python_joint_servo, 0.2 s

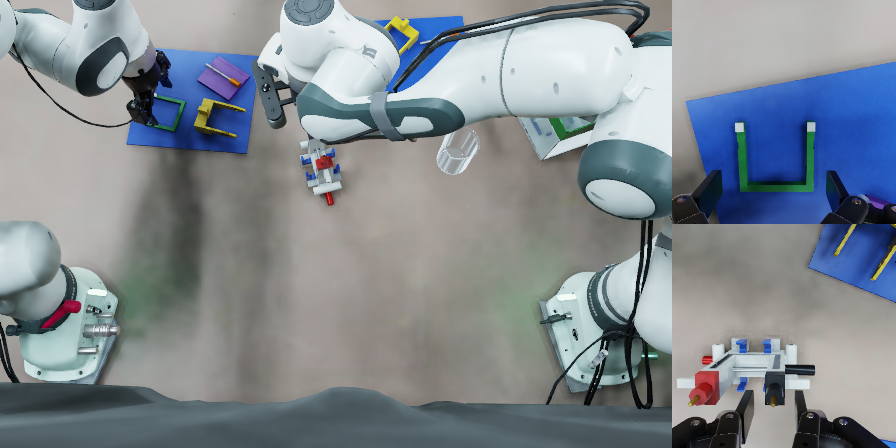R joints 59 26 1 -101 -1 128 -48, 333 41 161, 0 0 -100, 96 28 0, 37. L joints 9 13 -27 -146 14 157 -105, 431 383 50, 0 -2 -100, 97 -25 0, 88. Camera -172 1 1146, 29 0 -96, 1 -100 1
right.servo_j([1.030, 0.457, 0.011, -1.771, -0.011, 2.235, -0.837])
right.gripper.move(0.037)
left.servo_j([0.161, 0.230, -0.464, -2.540, 0.245, 2.737, -1.825])
left.gripper.move(0.088)

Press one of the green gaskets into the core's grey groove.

right.servo_j([1.033, 0.484, 0.009, -1.782, -0.013, 2.270, -0.831])
right.gripper.move(0.038)
left.servo_j([0.091, 0.302, -0.376, -2.527, 0.365, 2.793, -1.931])
